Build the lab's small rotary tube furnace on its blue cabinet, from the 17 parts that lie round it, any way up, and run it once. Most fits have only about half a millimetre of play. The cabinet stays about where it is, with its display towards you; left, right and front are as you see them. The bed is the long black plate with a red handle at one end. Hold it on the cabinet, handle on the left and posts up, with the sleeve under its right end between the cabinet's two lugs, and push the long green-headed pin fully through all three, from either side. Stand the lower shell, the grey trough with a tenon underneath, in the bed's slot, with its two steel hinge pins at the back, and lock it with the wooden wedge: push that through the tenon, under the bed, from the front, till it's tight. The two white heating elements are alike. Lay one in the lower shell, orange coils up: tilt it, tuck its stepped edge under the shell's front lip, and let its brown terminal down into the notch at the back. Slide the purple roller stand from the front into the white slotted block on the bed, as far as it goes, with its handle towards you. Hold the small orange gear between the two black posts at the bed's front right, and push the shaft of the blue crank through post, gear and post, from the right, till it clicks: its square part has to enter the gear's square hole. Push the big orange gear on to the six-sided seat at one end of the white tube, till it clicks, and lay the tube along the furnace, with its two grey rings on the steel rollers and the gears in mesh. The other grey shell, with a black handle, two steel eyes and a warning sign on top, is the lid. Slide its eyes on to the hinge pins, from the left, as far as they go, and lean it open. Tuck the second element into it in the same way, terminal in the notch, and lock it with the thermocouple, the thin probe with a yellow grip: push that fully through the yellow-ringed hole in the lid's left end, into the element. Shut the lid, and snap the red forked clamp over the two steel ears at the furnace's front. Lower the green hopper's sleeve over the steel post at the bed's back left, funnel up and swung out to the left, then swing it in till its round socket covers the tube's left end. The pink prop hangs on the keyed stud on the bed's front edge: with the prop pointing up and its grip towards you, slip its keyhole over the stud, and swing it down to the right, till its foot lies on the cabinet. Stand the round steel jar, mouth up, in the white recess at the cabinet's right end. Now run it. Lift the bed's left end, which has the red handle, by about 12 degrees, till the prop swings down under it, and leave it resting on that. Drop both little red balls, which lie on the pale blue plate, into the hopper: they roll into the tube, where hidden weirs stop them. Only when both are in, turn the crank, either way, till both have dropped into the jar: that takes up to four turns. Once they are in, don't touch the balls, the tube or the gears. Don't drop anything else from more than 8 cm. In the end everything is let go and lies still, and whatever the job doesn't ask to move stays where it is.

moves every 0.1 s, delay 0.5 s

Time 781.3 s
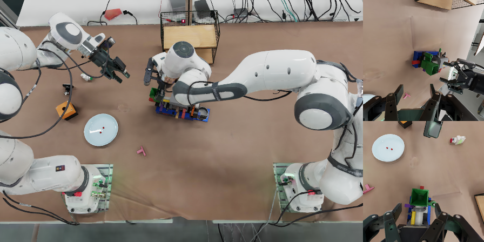C570 R469717368464593508515497599074e594622313 L430708380561569462575434501060e377598304

R523466481490472495500
R522467480489472496500
R520468480488472498460
R519469481487472499460
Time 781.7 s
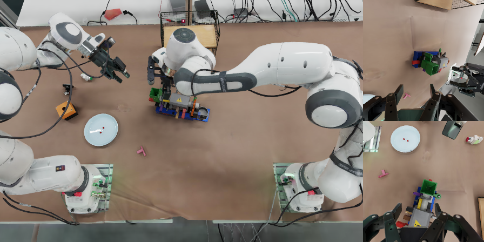C570 R477709362471596495493503600074e599618313 L430708380561569462575434501060e377598304

R518472482486473501460
R516475483485474502471
R513480485485476503487
R511484488486479503500
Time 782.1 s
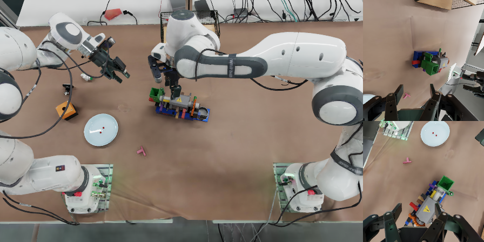C570 R486697354482596477463515592074e601617314 L430708380561569462575434501060e377598304

R505492492488484503500
R501497496490488503500
R496503501493494503500 L501500499
R493506504496498502500 L502500498500501500500
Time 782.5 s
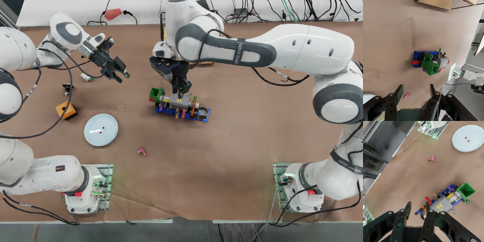C570 R495685346494592461437527573031e601618315 L430708380561569462575434501060e377598304

R492507505 L506502488500506503500
R492507505 L510504479500512505500
R493507505 L513506465500520509500
R493507505 L515507456500526511500
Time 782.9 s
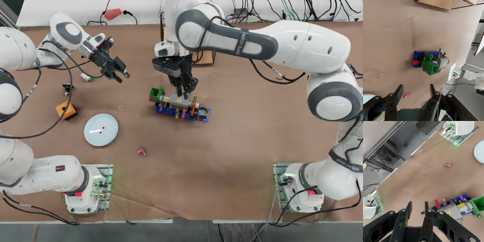C570 R499680341501587450424533556029e600622317 L430708380561569462575434501060e377598304

R493507505 L514508451500530513473
R494506504 L512508449501531515473
R496504503 L508509451502532516475
R498501502 L505510453503532516490
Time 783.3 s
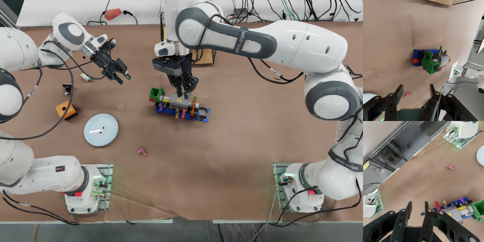C570 R499680341501586449422533553029e599623318 L432709376558570459576436497060e378598304

L503511456503532516500
R502498501 L501512459504532516500
R503499501 L501514462505532516500
R503500501 L501515465506532516500
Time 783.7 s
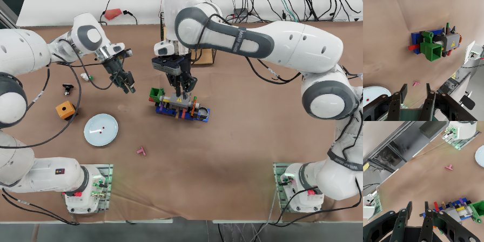C570 R498682342500585447422533553029e598625319 L437711362534576445579445473038e383597302

R504501501 L502516468507532515500
R503501501 L504517471508532514500
R503500500 L502513482507522510500
R502500500 L501508494505513505500
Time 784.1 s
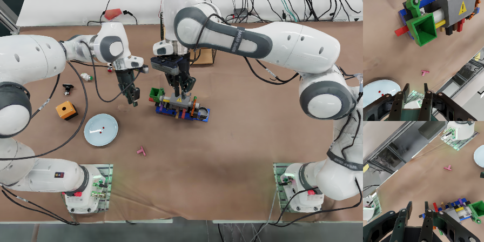C570 R497682342499585447423533554029e597626319 L440715348503581442573459445033e388597299

R502500499 L499505504503505502500
R502500499 L496503510503502501500
R502500499 L497502510
R502500500 L498502509
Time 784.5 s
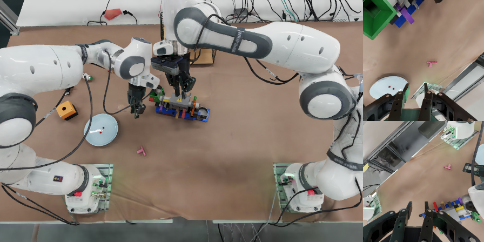C570 R497682342500585447423533554029e597626319 L441720336473583451556472422033e393596297

R502500500 L500502507
R502500500 L501501504
R502500499 L502501502
L502501500
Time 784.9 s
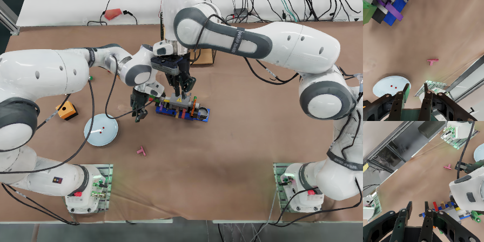C570 R497682342500585448423533554029e597626319 L441721334467582454551475418033e395596296

L502501500
R501501502
R501501502
R500501502
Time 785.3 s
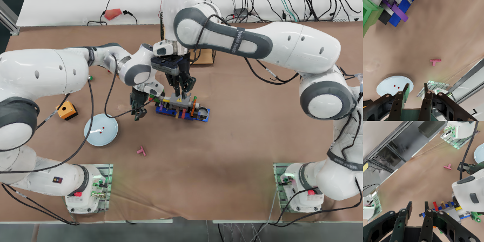C570 R497682342500585448423533554029e597626319 L441721336466583456551477417033e395596296

hold
hold
hold
hold
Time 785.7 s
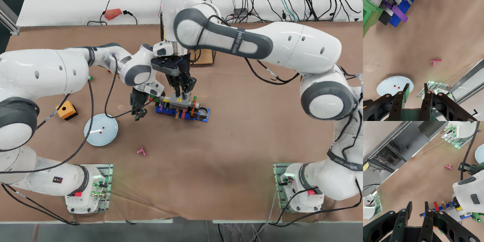C570 R498682342501585448423533554029e598626319 L441721336466583457551478417033e395596296

R511499499
R524497498
R538495496
R548492493
R545492490498499502500
R547492488498499502500 L499502495500503501500
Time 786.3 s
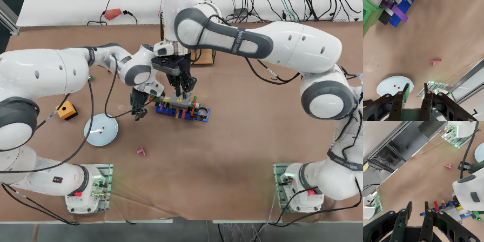C570 R498682342500586448423533554029e599625319 L441721336466583457551477417033e395596296

R546493487498499502500 L497506489501507503500
R533495487498499502500 L497506489501506503500
R527495489498499503500 L493510480501510504500
R521494489498498503500 L489514473502513506500
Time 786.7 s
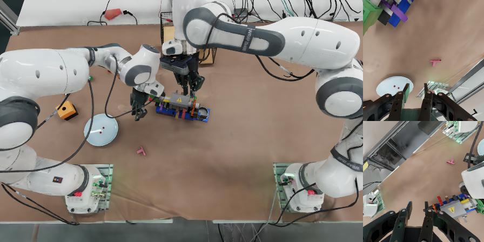C570 R507681344501586450424533556029e606618318 L441722336466583456551477417033e395597296

R512494490497498504500 L484518466503519508500
R504493492497499504500 L482521461504522509500
R498492493497499505500 L480521460505524509500
R494492494497499505500 L479519463506525508500
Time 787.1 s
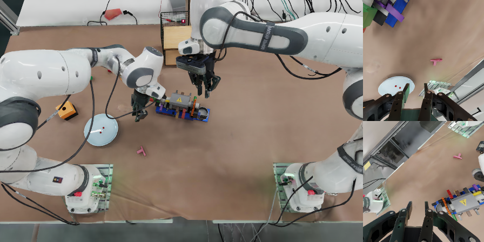C570 R521681342502586450425534556029e616608312 L441723335462583459547479414033e395597296

R493492494497499505500 L478517467506526507500
R493491495497499505500 L478514471506526507500
R495492496498499504500 L479512475506527506500
R497494498499499503500 L481510478506527505500
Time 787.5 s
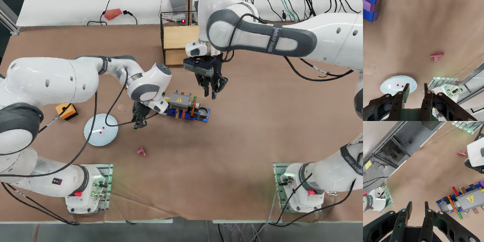C570 R527681341503586450425535556029e619605309 L438728327449580468532484407033e398597295

R498497499 L484510481506527504500
L487509483506527504500
L491509484506527503500
L495509485505527503500
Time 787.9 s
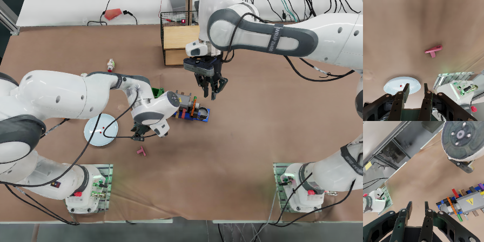C570 R526680340501586448424534555029e620604308 L435734317437577487507489401033e401597291

L499510484504527502500
L503511484504527502500
L507514483503527501500
L509515481502527501500
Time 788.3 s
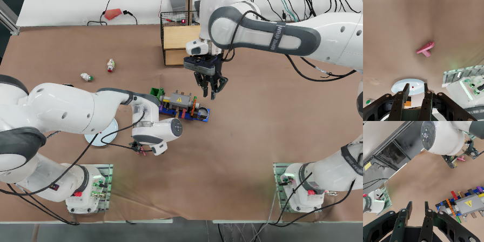C570 R525679340500585448423533554029e620604308 L434739311434574509480493402033e404596288

L512517479501527501500
L513517478501527502500
L513517478501524502500
L510515479501521502500
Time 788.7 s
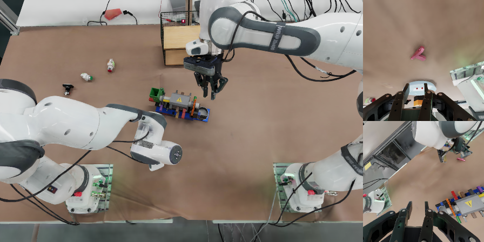C570 R525679340500585448423533554029e620604308 L437741307439573531453498412033e406597285

L507513482500517501500
L502509489500512501500
L501506492501509501500
L500505494501508501500
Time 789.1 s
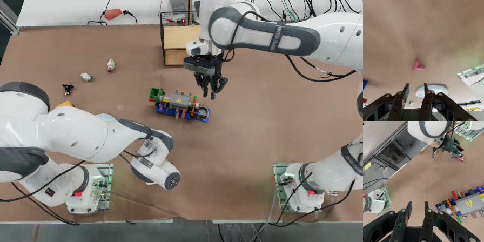C570 R525679340500585448423533554029e620604308 L444745301451572548430500429033e411598284

L499505494501508501500
L499505493501507502500
L497504495501505502500
L497504495501505502500
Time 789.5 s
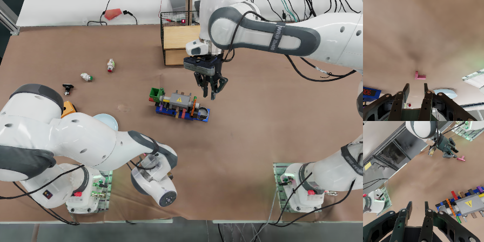C570 R525679340500585448423533554029e620604308 L448749295460572556418500442033e415601284

L498503496501505501500
L499503496501505501500
L497502497501504501500
L496501499501503501500
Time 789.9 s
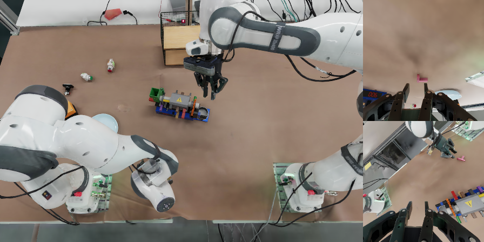C570 R525679340500585448423533554029e620604308 L450750293464572559414500449033e417601284

L495501500
L494501501
L494501501
L493501501
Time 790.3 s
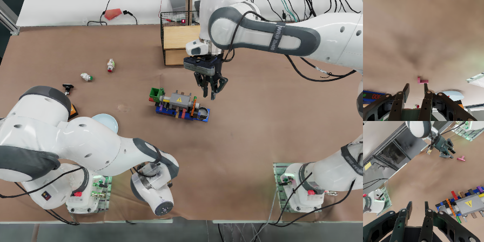C570 R525679340500585448423533554029e620604308 L451751292467572561412500452033e418602284

L493500501
L494500502
L494500503
L495499503
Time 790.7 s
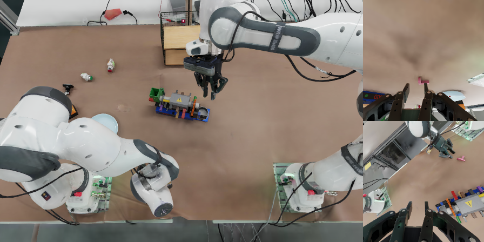C570 R525679340500585448423533554029e620604308 L452751291468572561411500454033e418602284

L497499503
L499498502
L501498502
L501498501
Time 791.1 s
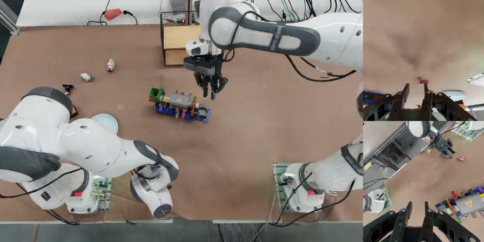C570 R525679340500585448423533554029e620604308 L451752291468572562411499454033e418602284

L501498501
L501498501
L501498501
L501498501
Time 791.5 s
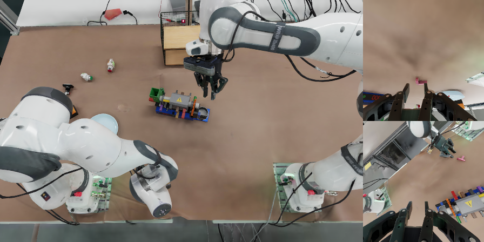C570 R525679340500585448423533554029e620604308 L450752291467571562411499454033e418602284

L501498501
L501498501
L501498501
L500501505
L499504508502501499500
L496508510
L493512509
L492515507
L492517505
L493518502497499501500
L493519499496498501500
L494519498496498501500
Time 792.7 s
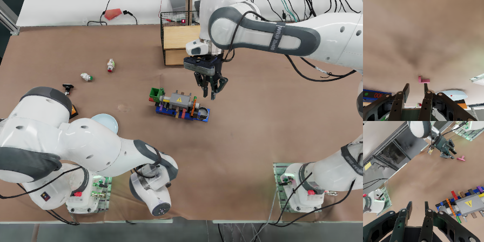C570 R525679340500585448423533554029e620604308 L450752294469570564411502455033e418602284

L494518497496498501500
L495518497496499501500
L495517497496499500500
L495516496496499500500
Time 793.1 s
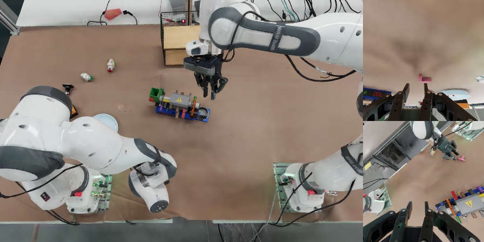C570 R525679340500585448423533554029e620604308 L449753298470569566410503456033e419603285

L495516496497498501500
L495514495497498501500
L496514494497499501500
L497513494497499501500
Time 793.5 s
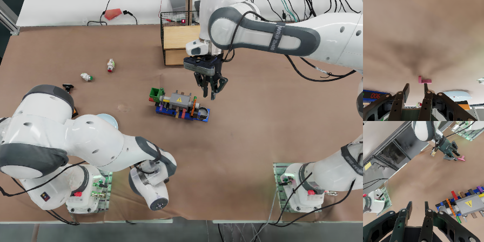C570 R525679340500585448423533554029e620604308 L448755299470569566410503456033e420604286

L497512494497499501500
L497512494497499501500
L497511494497499501500
L497511494497499501500
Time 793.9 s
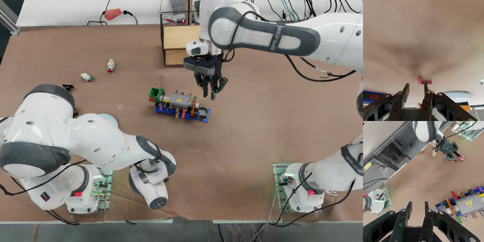C570 R525679340500585448423533554029e620604308 L448756300470569565410503456033e420604286

L498509496497499501500
L501505498
L503502500
L504499501
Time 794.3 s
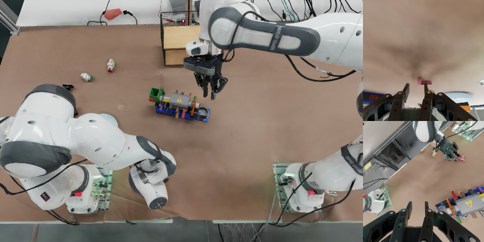C570 R525679340500585448423533554029e620604308 L447756300470569565410502456033e421605287

L503498502
L502498501
hold
hold
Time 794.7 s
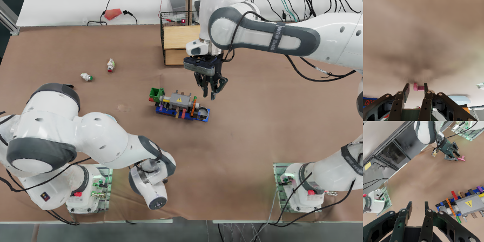C570 R525679340500585448423533554029e620604308 L446759298468571563411500455033e422606289

hold
hold
hold
L500499500500500500467
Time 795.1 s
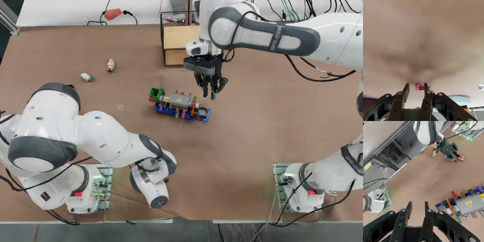C570 R525679340500585448423533554029e620604308 L447759299468571563411501454033e422606289

L500499500500500500467
L499499501500500500468
L499499501500500500484
L499499501500500500493
L499499500500500500493
L499499500500500500493
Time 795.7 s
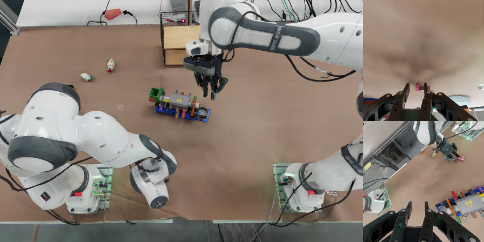C570 R525679340500585448423533554029e620604308 L447759298469571563411501455024e422606289

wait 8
L499488500
L499478500
L500468502501504503493
L501461504503509506493
L507458508504514510493
L511457511505518513493
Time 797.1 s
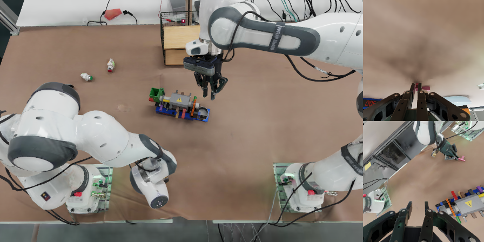C570 R525679340500585448423533554029e620604308 L447759298468571563411500455007e422606289

L516458514506519516493
L520460516507519517493
L524462516507518518493
L529464516507518518493
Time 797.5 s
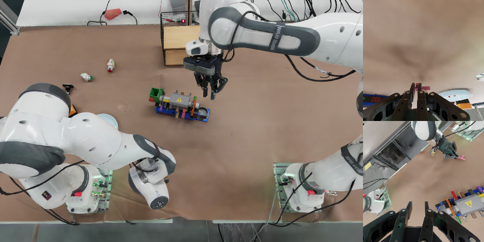C570 R525679340500585448423533554029e620604308 L449753299470571564408497460007e417602286

L534465516507518518493
L537465516508518518493
L538465516508518519493
L538466515508518519493
